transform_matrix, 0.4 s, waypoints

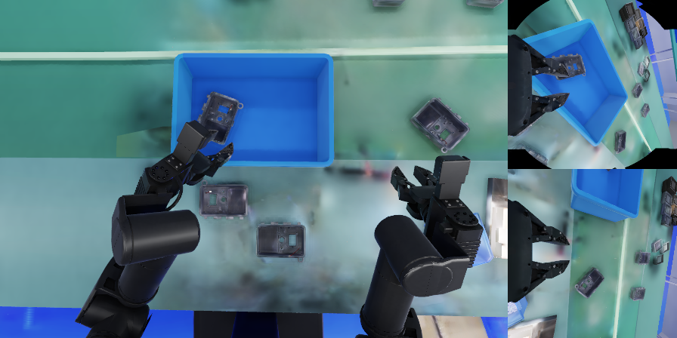R 365 -382 149, 53 -6 -85, 3 -100 9, 40. L 437 77 160, 50 -40 -77, -62 -78 1, 44. Camera 316 -24 881, 7 3 -100, 1 -100 -3
right matrix: 0.849 0.032 0.527 0.365 0.076 -0.995 -0.063 -0.382 0.522 0.093 -0.848 0.149; gripper: 0.040
left matrix: 0.603 -0.625 0.496 0.437 -0.478 -0.781 -0.402 0.077 0.638 0.006 -0.770 0.160; gripper: 0.044

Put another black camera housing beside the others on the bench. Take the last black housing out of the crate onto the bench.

right matrix: 0.845 -0.062 0.532 0.376 -0.010 -0.995 -0.100 -0.400 0.535 0.079 -0.841 0.144; gripper: 0.045
left matrix: 0.635 -0.583 0.508 0.448 -0.446 -0.813 -0.375 0.077 0.631 0.012 -0.776 0.151; gripper: 0.045
